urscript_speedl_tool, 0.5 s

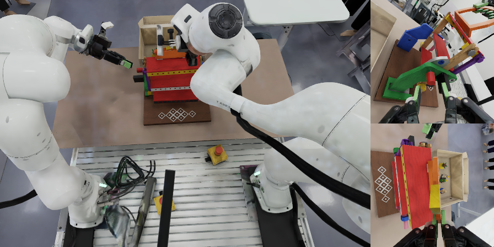R -2 575 560, -23 79 57, -6 -59 80, 9. L -248 744 634, 89 35 -30, 4 -70 -71, 40. Camera 939, -1 90 43, 100 1 0

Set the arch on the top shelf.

speedl(in_tool([-0.002, 0.022, 0.008, 0.32, 0.00, 0.06]), a=5) # right
rq_move(254) # right
speedl(in_tool([0.000, 0.000, 0.000, 0.00, 0.00, 0.00]), a=5) # left
rq_move(133) # left
